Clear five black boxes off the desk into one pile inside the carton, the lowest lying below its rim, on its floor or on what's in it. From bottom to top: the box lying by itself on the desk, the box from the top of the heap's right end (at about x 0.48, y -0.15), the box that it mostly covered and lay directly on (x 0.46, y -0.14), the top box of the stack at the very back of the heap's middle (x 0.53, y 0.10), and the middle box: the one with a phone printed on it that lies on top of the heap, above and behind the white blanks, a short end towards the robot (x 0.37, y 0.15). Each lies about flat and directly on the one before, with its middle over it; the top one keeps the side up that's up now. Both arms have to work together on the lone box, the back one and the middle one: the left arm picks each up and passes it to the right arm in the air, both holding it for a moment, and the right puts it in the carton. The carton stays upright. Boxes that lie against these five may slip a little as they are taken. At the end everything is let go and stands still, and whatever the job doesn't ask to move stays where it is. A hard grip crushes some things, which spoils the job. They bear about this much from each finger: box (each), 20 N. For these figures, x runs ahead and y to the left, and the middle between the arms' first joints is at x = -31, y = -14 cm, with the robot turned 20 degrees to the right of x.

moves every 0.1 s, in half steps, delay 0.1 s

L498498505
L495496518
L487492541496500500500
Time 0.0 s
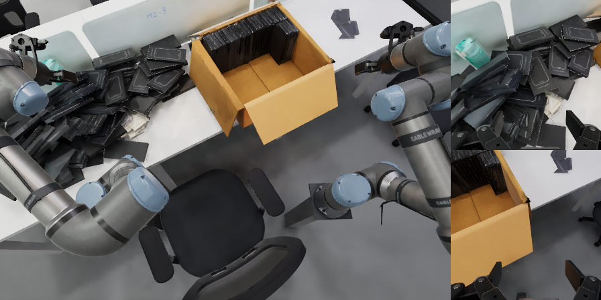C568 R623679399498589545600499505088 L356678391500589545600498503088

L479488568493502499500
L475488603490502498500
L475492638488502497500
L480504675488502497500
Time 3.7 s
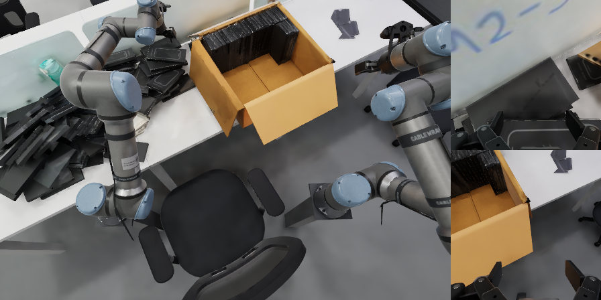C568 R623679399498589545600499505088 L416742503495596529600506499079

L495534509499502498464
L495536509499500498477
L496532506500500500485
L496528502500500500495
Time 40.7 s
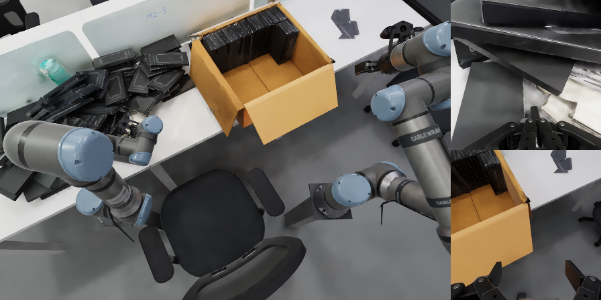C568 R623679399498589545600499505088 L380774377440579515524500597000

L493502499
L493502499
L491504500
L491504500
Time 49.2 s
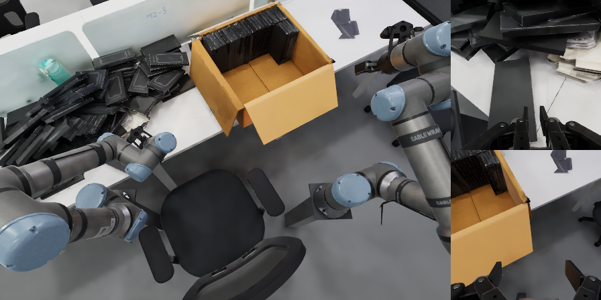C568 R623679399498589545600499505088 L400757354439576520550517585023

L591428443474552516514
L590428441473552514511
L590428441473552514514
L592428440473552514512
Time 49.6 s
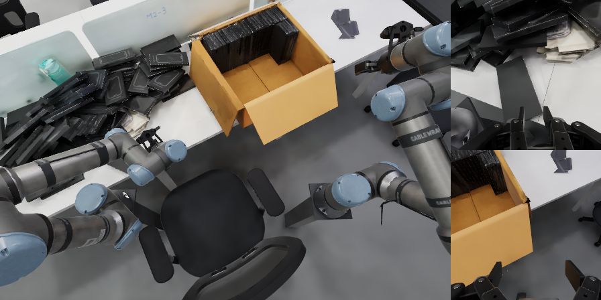C568 R623679399498589545600499505088 L411749347439575525565530570034

L570444456481538511508
L548462470488526507506
L528478484493514505500
L514490492496508502500
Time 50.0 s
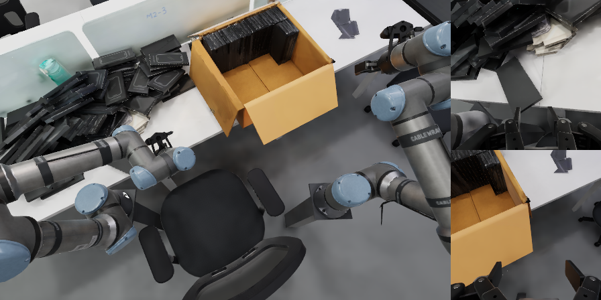C568 R623679399498589545600499505088 L418743342440575529574538556042

L507494497
L504498500
hold
hold
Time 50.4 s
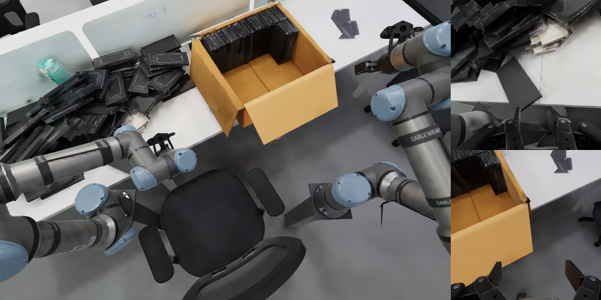C568 R623679399498589545600499505088 L419742342440575529575538554042

hold
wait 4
L497512497499504507500
L492540491490518522500
L481582478481538546500
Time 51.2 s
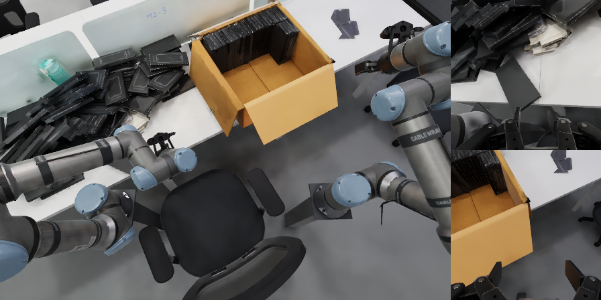C568 R623679399498589545600499505088 L419743342440574530575539554042

L467622464469562570500
L446650451460582594500
L426658445455596611500
L410650443452604621500
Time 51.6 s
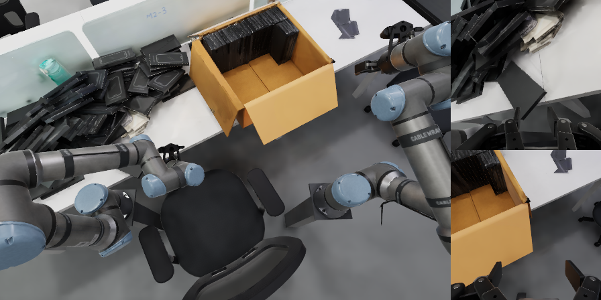C568 R623679399498589545600499505088 L415758338428558538569567527042

L403628448454602620500
L409598457462590608500
L426566471471570584500
L450540480481546556500
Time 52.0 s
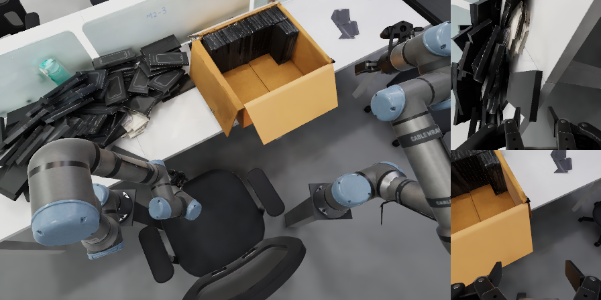C568 R623679399498589545600499505088 L404773332427532560533594491042

L469520489488528533500
L484510494495514518500
L492504497498508510500
L496502500498504505500
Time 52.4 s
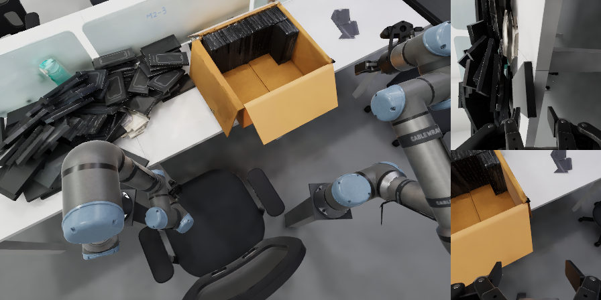C568 R623679399498589545600499505088 L401775330430525567519597484042

hold
hold
hold
hold
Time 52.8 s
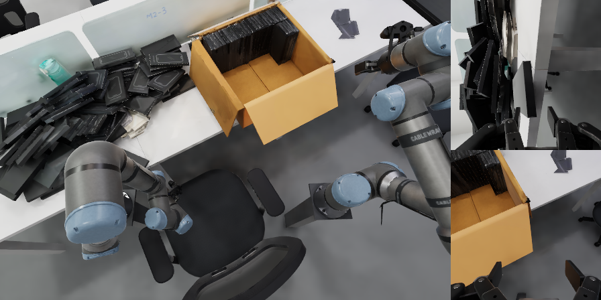C568 R623679399498589545600499505088 L401775330431524568517597483042

hold
hold
R495496498483500501487 L493504503
R489492494469502503487 L486508508
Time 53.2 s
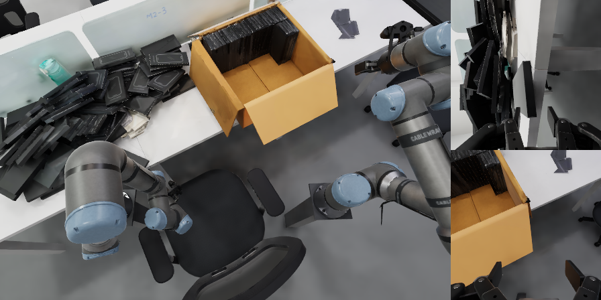C568 R623679399499590544600499505088 L400775330431524568517597483042

R482488493452504506474 L480508513
R477486493442506508474 L473508518
R473484492439508511473 L472506521
R472482490436510513475 L471504524
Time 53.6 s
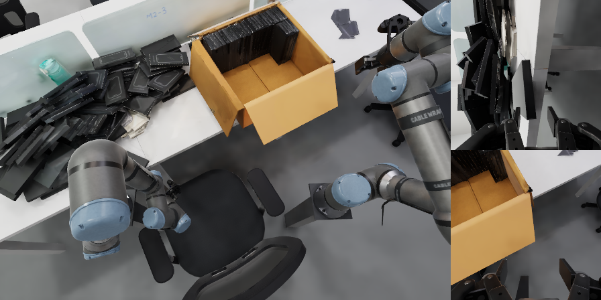C568 R621677398497597526600502504063 L398776332431524568517597483042

R470482491437514516474 L470502526
R470480491438516518475 L470500526
R470480491439520520487 L474500525
R471480493440522522487 L476498521
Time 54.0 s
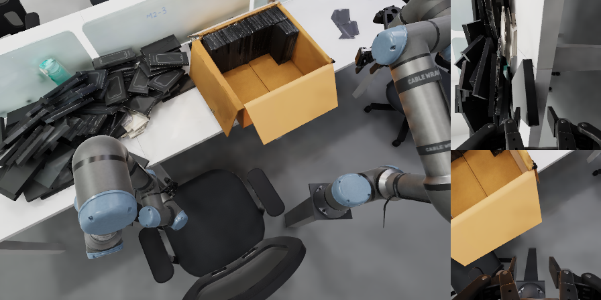C568 R617675397491600500600509497037 L395777335431525568517597483042

R471480493442524523500 L483492516
R469480494442526523500 L489488509
R469480494445528524500 L493480505
R470478496446530526500 L497472503
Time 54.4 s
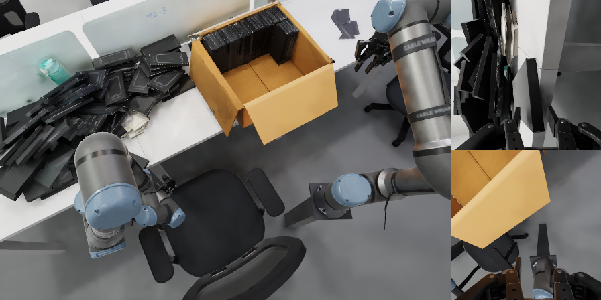C568 R614673396481595477597516484036 L393776337431524568517597483042

R470478496446534526500 L499466503502500499495
R470478496448536527500 L499462503502500499495
R470478496448536527500 L498462501500500500491
R471478498451538528500 L498460501500500500491
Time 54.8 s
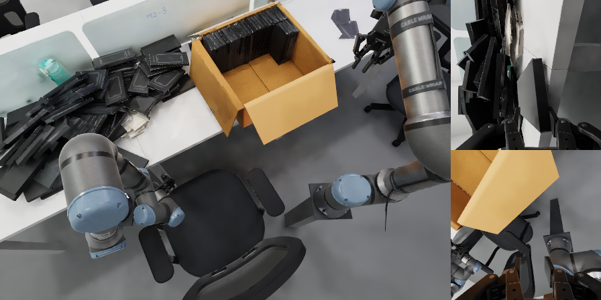C568 R610671395466585460592521466036 L392772337431524568517597483040

R471478498453540527500 L498460501500498500489
R471480498453540527500 L500460500500498500491
R471480499455542526500 L500460500500498500489
R471480499457542527500 L501462502502500499491
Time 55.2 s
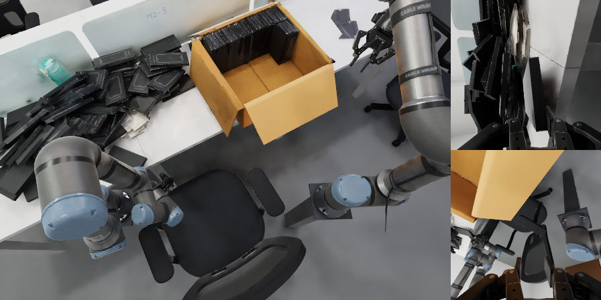C568 R606668394450572451582522448036 L392767337430524568517597483031

R478484501468534521500 L501470502502500499493
R478484501468534521500 L501480502502500499495
R478484501468534521500 L501488502
R482488499472528516500 L501494502
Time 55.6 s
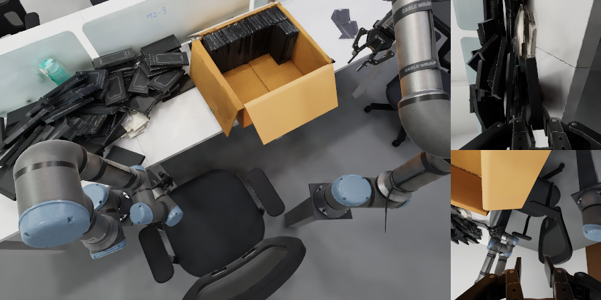C568 R603666394436559450571521433036 L392764337430524568517597483024

R482488499472530516500 L503496501499500498488
R482488499472530516500 L503496501499500498489
R483490501474528516500 L502498499499500498489
R483490501474528516500
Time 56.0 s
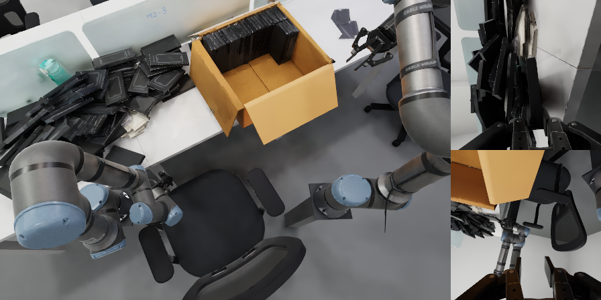C568 R601664394426549453561517423036 L392763337431524568517597483018

R483490501476528515500 L500500500500500500495
R485490500476526515500
R487490499480524513500
R487490499481522512500
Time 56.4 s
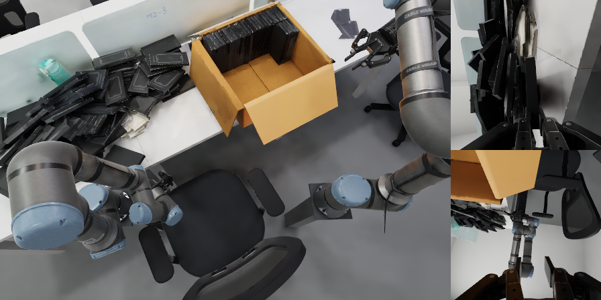C568 R599663394419539457551512415036 L392763337431524568518597483013

R488490498483520512500
R489492500484520509500
R491492500486518508500
R491492500486516508500
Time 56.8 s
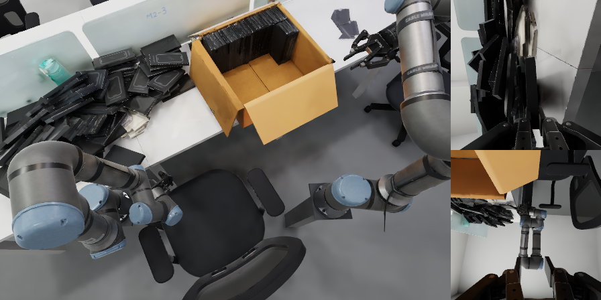C568 R598662394414533461543508410036 L392763337431524568517597483013

R491494500488516507500
R493494499490512507500
R493496499492512506500
R493494499492512506500
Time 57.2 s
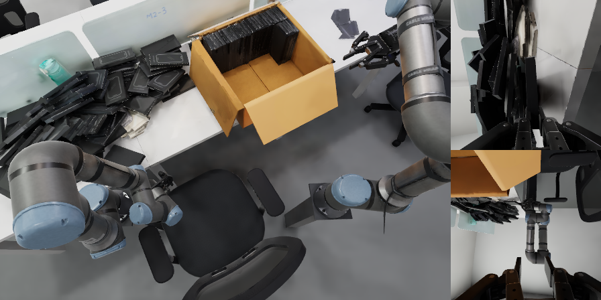C568 R597661394411528465538505407036 L392763337431524568517597483013

R493494499489512505500
R494494501489512505500
R494494501489512505500
R494494501490512507500
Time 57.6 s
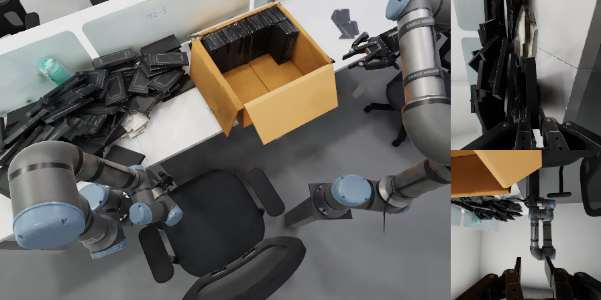C568 R596661394408525469533502406036 L392763337431524568517597483013

R493494499490512507500
R493496499490512507500
R496496500493510505500
R497498499495506502500
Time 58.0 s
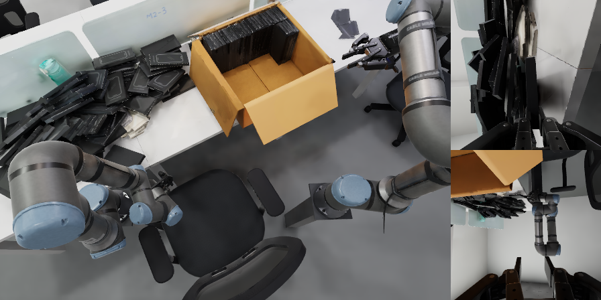C568 R595660394406521472528499404036 L392763337431524568517597483013

hold
hold
hold
hold
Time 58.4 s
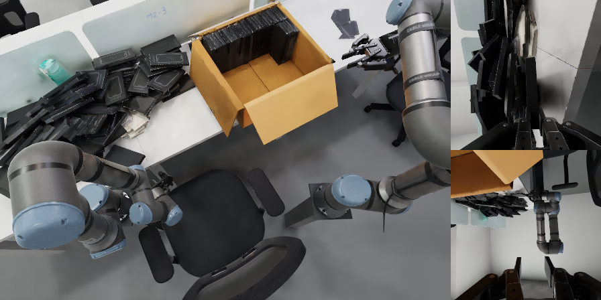C568 R595660394406520473527498404036 L392763337431524568517597483013

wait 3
L535478496500514500500
L572456490500528500500
L596432495500542500500
L608414499500550500500
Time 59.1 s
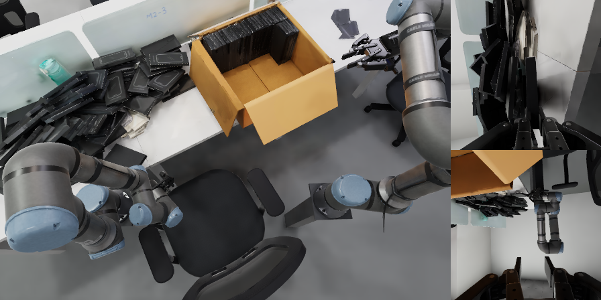C568 R595660394406520473527497404036 L397760337435524572516597482013

L604410507503556501500
L595412513506560504500
L587416519513562505500
L580418524521562508500
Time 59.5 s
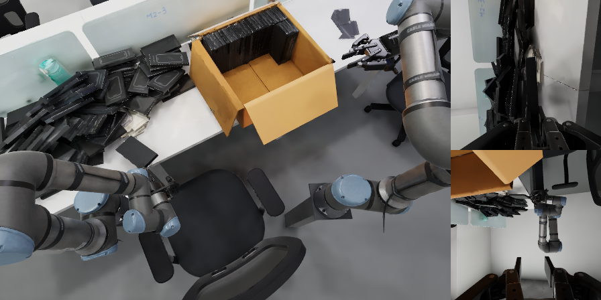C568 R595660394406520473527497404036 L410750338454523586511597480013

L581414530531554511500
L583408536541548513500
L586404543548538514500
L591402548555530515500
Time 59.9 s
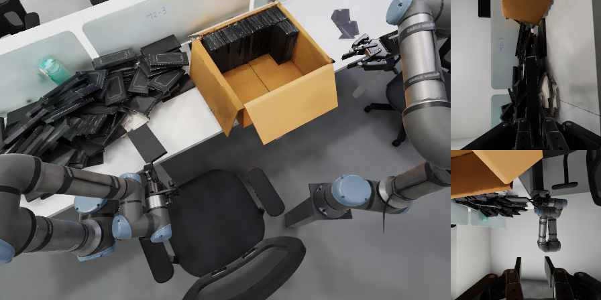C568 R595660394406520473527497404036 L420739342474509596503600491013

L590406552557524516500
L589408555562520517500
L588408557563518520500
L588412557562520521500
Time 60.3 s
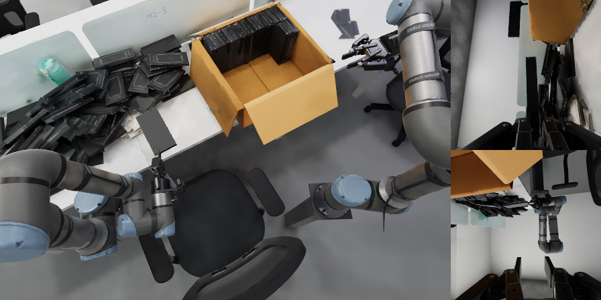C568 R595660394406520473527498404036 L431728349484484597497599516013

L593414564559524525500
L602414569555528526500
L610414577546534530500
L618412581539540533500
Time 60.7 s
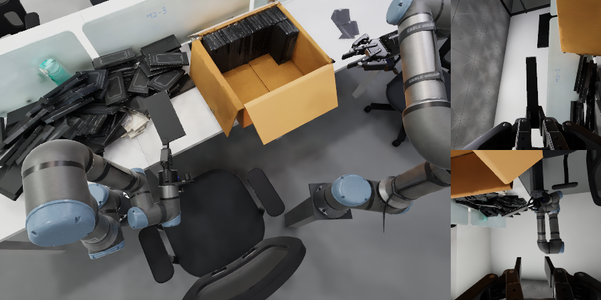C568 R595660394406520473527498404036 L442717357496459591490591540013

L620416585526546534500
L620418585514550533500
L611426580502554530500
L603432575490554526500
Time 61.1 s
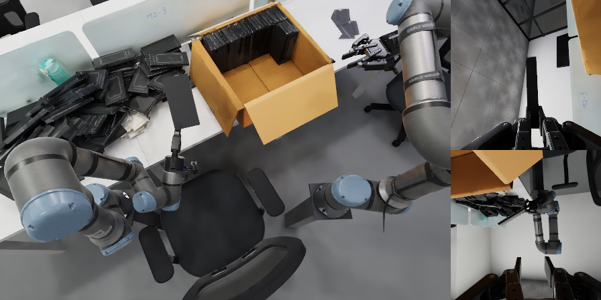C568 R595660394406520473527498404036 L456706367520451585486584552013

L592438565479554522500
L584444557469554518500
L574448549462552512500
L566452541456548510500
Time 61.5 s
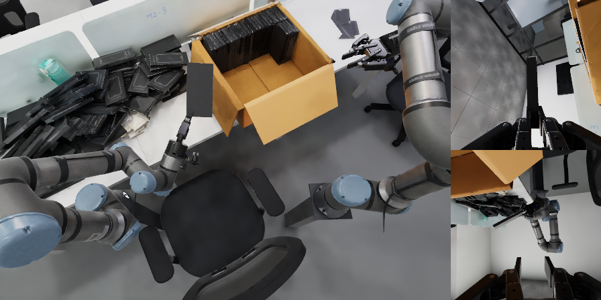C568 R595660394406520473527498404036 L468699375543461581489587548013

L558454534450546506500
L551458528449542503500
L545460522445540500500
L540462517445536498500
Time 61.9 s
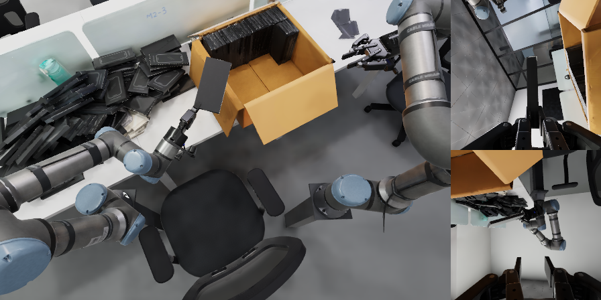C568 R595660394406520473527498404036 L475694380559479578494595531013

L536464513441534495500
L532464508440532493500
L521472504454524494500
L513480501468516497500
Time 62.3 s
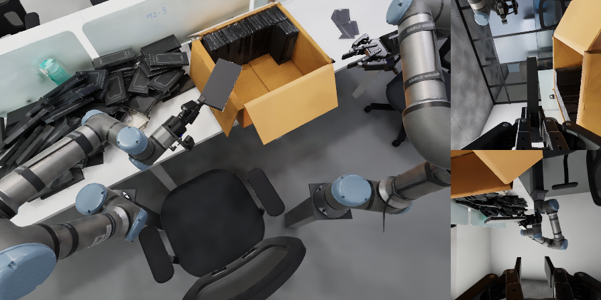C568 R595660394406520473527498404036 L480690381569495572499600508013

L507488501481508497500
L504494500490504498500
L503496501
hold
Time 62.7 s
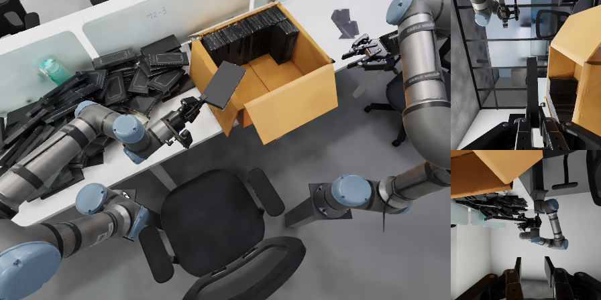C568 R595660394406520473527498404036 L480689381572500569500600500013

hold
hold
hold
hold
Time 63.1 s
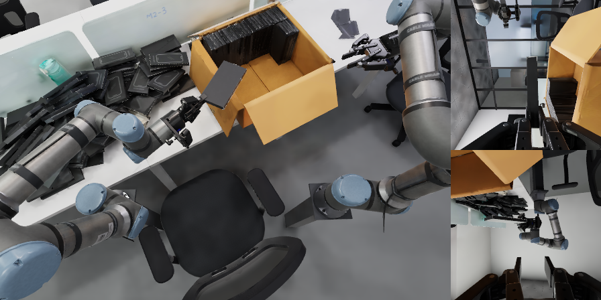C568 R595660394406520473527497404036 L481688381572500569500600499013

R496498502
R484496503496502502500
R465492509492506506500
R440488513486508508500
R413482516479512511500
R391478519473514512500
R369474520465516515500
